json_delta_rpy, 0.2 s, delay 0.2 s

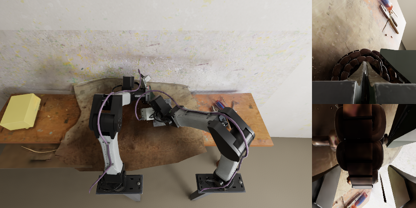R 359 3 75, 65 15 -75, 75 7 66, 82. L 410 44 88, 25 -91 -32, -57 -41 72, 0. Camera -122 47 834, 57 1 -82, -1 -100 -2

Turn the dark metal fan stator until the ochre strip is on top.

{"right": {"position": {"x": -21.7, "y": -11.5, "z": 27.1}, "rotation": {"roll": 0.1, "pitch": -0.1, "yaw": -0.3}}, "left": {"position": {"x": -0.9, "y": -0.9, "z": -1.2}, "rotation": {"roll": 0.0, "pitch": -0.5, "yaw": 0.2}}}
